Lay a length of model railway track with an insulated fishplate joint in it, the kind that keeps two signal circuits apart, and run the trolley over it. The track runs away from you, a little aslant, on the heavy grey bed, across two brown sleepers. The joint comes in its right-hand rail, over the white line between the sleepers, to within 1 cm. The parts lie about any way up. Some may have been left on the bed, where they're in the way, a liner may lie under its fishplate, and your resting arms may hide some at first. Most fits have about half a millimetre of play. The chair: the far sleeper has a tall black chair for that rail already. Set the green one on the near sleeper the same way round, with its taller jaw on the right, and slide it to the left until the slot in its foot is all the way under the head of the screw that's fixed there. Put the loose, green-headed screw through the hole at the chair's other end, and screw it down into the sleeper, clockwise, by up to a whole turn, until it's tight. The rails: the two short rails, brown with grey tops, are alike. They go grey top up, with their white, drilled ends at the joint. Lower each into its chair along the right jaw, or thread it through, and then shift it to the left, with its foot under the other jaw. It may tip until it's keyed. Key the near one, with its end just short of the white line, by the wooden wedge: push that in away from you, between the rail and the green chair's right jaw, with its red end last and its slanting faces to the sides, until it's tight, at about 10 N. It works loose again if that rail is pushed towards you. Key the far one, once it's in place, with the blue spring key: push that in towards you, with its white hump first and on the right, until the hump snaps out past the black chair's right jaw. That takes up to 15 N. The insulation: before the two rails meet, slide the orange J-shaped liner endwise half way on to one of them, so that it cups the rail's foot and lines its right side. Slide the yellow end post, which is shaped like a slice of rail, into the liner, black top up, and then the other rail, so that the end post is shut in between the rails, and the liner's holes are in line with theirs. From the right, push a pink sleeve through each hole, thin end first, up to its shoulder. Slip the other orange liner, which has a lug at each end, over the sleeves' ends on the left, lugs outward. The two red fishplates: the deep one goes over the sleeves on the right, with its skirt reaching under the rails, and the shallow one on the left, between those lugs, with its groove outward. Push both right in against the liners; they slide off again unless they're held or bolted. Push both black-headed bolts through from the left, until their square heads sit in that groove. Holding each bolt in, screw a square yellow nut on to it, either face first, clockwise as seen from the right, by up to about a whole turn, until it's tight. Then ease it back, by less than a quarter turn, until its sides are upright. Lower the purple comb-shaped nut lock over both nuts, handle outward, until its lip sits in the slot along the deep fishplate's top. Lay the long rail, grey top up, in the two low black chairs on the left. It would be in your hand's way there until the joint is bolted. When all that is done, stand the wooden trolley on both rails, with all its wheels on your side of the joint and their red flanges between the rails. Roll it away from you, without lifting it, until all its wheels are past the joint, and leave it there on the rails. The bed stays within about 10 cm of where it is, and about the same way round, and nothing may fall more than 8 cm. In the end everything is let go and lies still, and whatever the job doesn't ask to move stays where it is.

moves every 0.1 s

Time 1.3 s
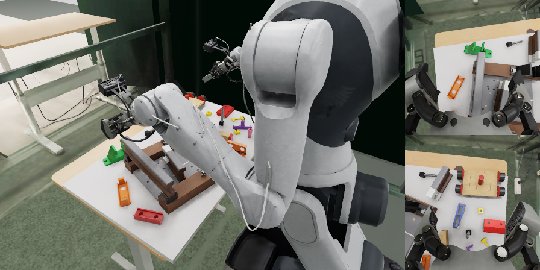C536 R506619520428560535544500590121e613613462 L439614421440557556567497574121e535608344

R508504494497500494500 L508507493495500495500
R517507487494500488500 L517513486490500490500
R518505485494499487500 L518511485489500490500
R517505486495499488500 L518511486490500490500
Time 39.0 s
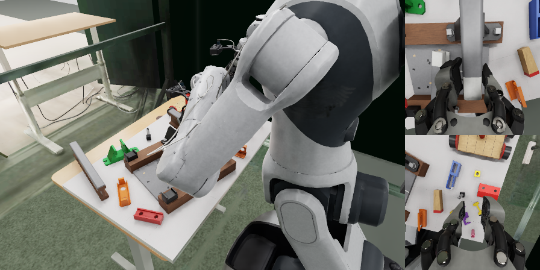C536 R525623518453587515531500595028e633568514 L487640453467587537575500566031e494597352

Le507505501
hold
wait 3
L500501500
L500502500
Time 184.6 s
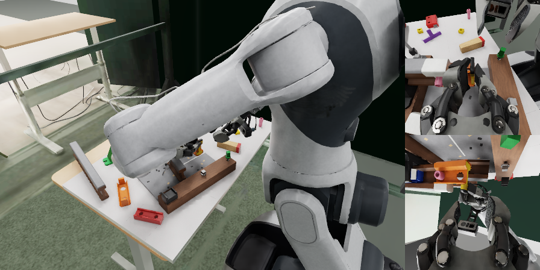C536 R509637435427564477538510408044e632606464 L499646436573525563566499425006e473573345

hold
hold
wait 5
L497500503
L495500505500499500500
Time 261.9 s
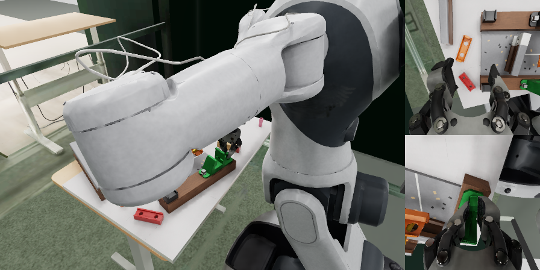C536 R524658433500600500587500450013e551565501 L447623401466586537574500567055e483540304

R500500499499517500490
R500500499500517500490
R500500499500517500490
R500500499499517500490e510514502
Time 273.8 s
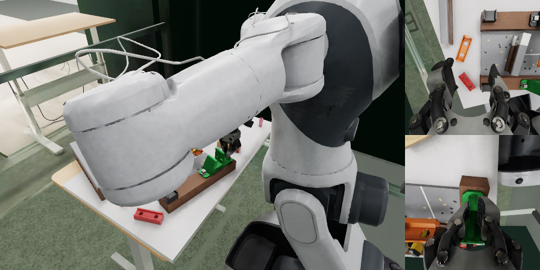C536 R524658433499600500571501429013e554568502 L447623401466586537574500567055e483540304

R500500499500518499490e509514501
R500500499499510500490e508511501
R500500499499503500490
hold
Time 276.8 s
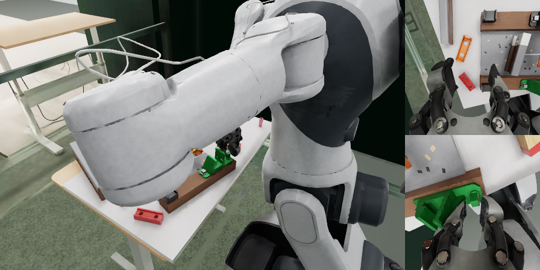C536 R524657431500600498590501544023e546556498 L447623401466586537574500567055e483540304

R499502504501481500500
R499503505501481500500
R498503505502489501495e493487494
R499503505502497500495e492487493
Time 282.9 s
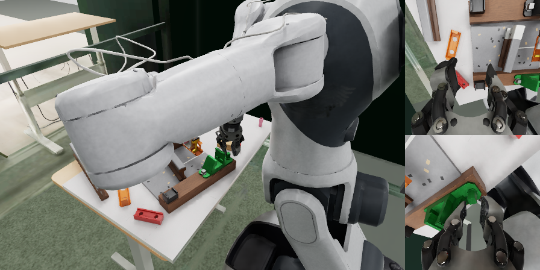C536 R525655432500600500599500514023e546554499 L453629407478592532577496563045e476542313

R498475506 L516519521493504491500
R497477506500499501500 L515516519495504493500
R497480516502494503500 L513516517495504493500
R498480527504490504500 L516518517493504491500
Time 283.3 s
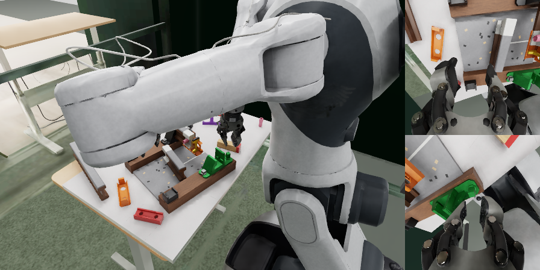C536 R525646436498600501598502521023e548548503 L459636415491596525580492559045e470546325

R498480532504490504500 L516518519493504491500
R499480532504491504500 L516518519494504492500e492517531
R499480533505491504500 L516519518494504491500e494518531
R498480533504490504500 L517518520495504491500
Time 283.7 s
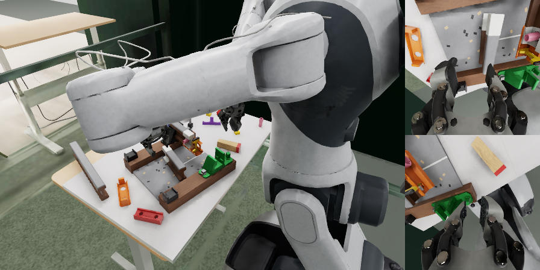C536 R525639449492599507593505536023e555539509 L466643422505599516582487555045e466552339

R498480533504490504500 L515518520494504492500
R499479533505491504500 L517518520494504491500
R499480532504491504500 L516518519494504491500
R499481533504490504500 L509512510496502495500
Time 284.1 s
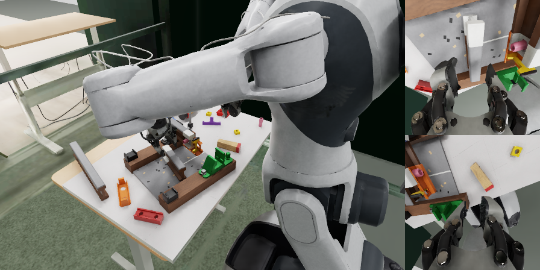C536 R525631461485598511586507551023e565531516 L472649430517598508584482552045e465556352

R500482534504490504500e531476512 L502505502
R500483533504491504500e529473509 L500501498
R499485536505490504500
R499488537505489504500
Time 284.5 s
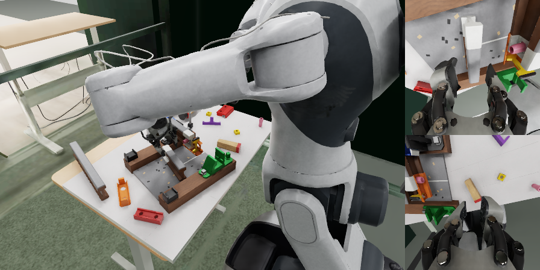C536 R524625475478596514575508566023e578523520 L472650430517598507584482552045e465557353

R501491532504492504500e530483505
R502493532504492504500e527478501
R500492537506489504500
R501494530504492503500
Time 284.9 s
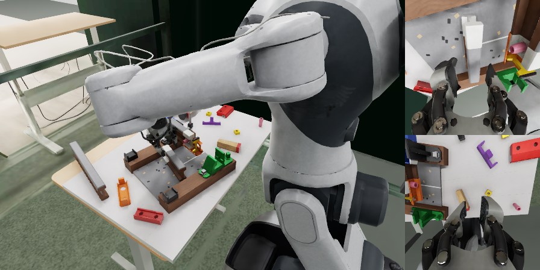C536 R524623487470594516564507577023e589517521 L472650430517598507584482552045e465557353

R501497530504492503500e517477494
R500498534504489504500e515472490
R501497535506491503500
R501497535506492503500
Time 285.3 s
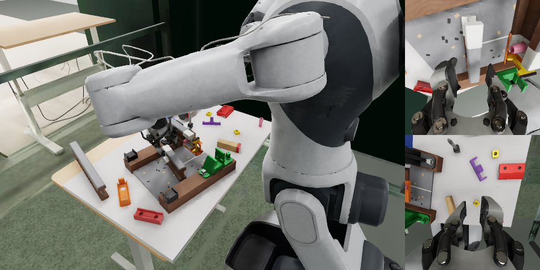C536 R524622499463591516551505586023e596510519 L472650430517598507584482552045e465557353

R501499532504490504500
R501499532504492503500
R501499519503497501500
R500498515502497502500
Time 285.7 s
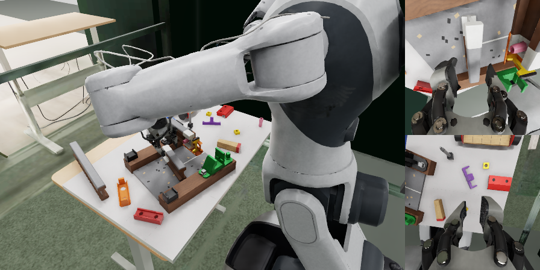C536 R525622509458589516541503591023e600507518 L472650430517598507584482552045e465557353

R500499515502495502500
R501499517503496501500
R500499513502497501500
R500499510501497501500
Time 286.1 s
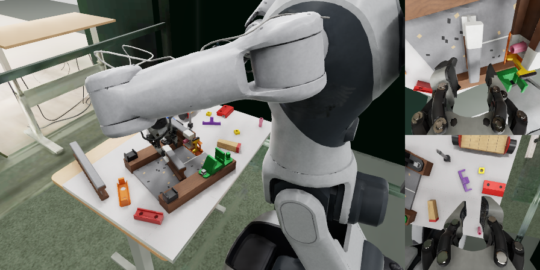C536 R525622514455588516536501593023e601506517 L472650430517598507584482552045e465557353

R500499509501497501500
R500499508501498501500
R500499508501498501500
R500499508502498501500
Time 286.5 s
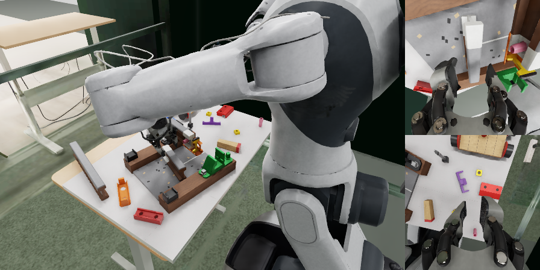C536 R525622517454587515532500595023e602505517 L472650430517598507584482552045e465557353

R500499506
R499499502
R498498501
R499499501
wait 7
L502508501
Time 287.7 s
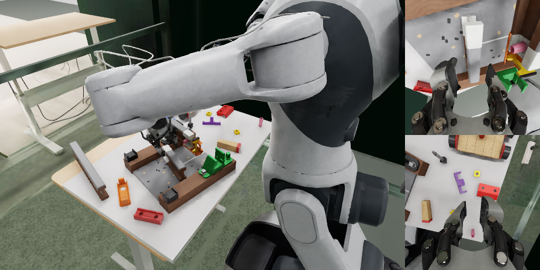C536 R525622518453587516532500595023e602505517 L473650430517598507583482552045e466557353

L504514502
L505514502
L503510502
L501509502
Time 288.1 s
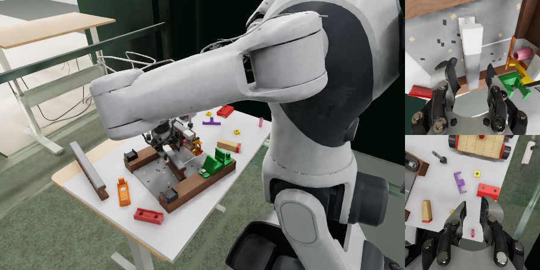C536 R525622518453587516532500595023e602505517 L474655431518598507583482552045e466559355

L501508502
L501505501
L500505501
L500506502
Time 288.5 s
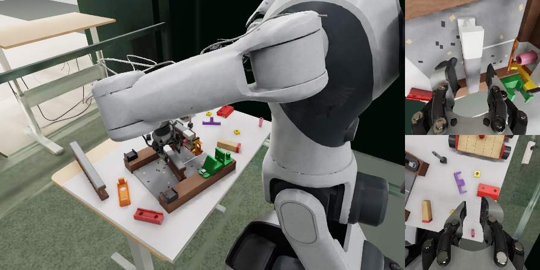C536 R525622518453587516532500595023e602505517 L475658431518598507583482552045e467561355

L501507501
L501506501
L500503501
hold
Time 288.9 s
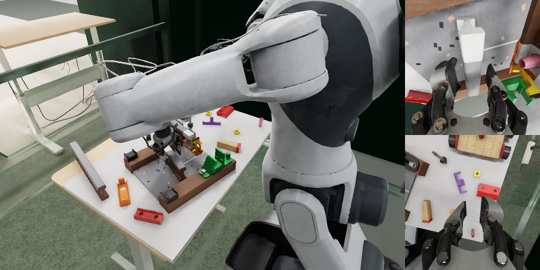C536 R525622518453587516532500595023e602505517 L475659431518598507583482552045e467562356

L499500502501501500460
L499500502501501500460
L499500501500500500470
L499500501500500500473
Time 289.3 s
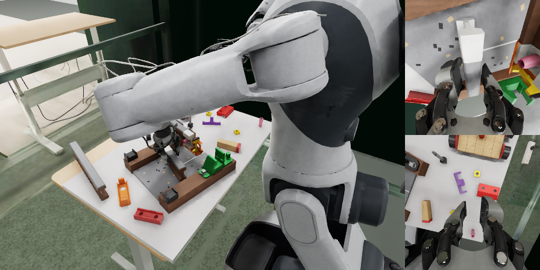C536 R525622518453587516532500595023e602505517 L475659431518598507584481551029e467562356

L499500501500500500473
L499500501500500500473
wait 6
R497498490502493505522 L500486500
R494496481504487510522 L502471500
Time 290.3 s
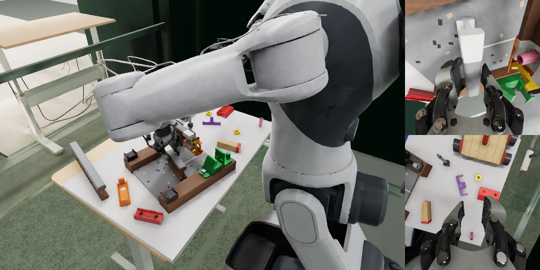C536 R523621516447583515525498597036e603505517 L476656430518598506584481552029e467560355

R498498479503488508514 L507464501501499501490
R499499483502490506500 L512464502502498501490
R498498485502490506500 L516465500501498500490
R500500490501494504500 L509476501
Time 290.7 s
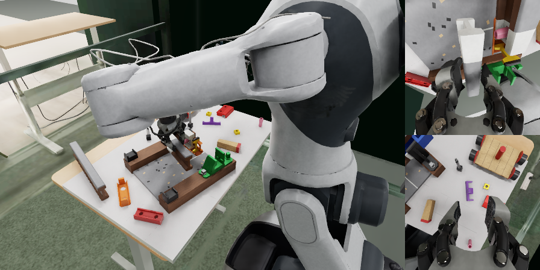C536 R522620510437577509510496599044e604506517 L481644429518598507582482554029e465555350

R501501490501495504500 L509476501e500497492
R499500486502492506500 L513471499501498500490e500495490
R500501484502491505500 L517466500
R501503490501495503500 L510477500501499500490
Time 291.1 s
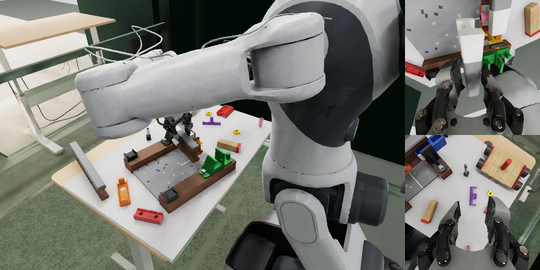C536 R521619505430571504500493600044e603507518 L486633428518598507581481556029e465552347

R499502482502494503500 L511478501501498501490
R496501471503491505500 L518474498
R494501463502490506500 L522469499501499500490
R497503477501494503500 L512480500
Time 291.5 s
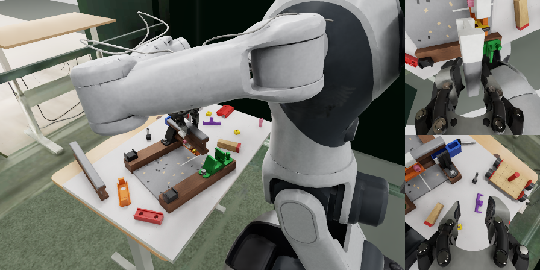C536 R519619495424565499490489599044e599510520 L493624427518598507579481558029e464550346

R497503476501493503500 L517495499501498501490
R494501470503491506500 L527505496500496501490
R494503463502490506500 L537507494500497499490
R495505463502489506500 L534513495501497499490
